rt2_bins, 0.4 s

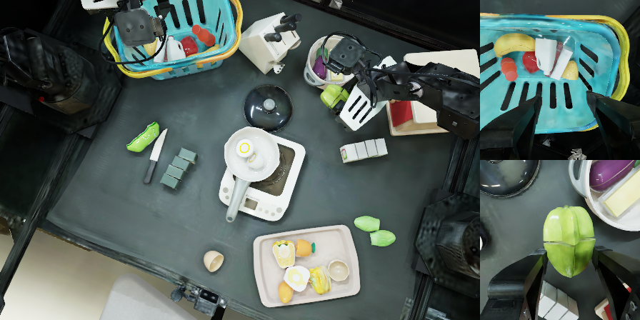R 176 -112 77, 9 29 -95, 95 -32 -1, 43. L 148 302 173, 0 0 -100, -63 78 0, 48. Camera -108 14 706, 14 5 -99, 37 -93 1

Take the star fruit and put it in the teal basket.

0 120 134 135 141 119 130 255 120 117 133 110 117 141 0
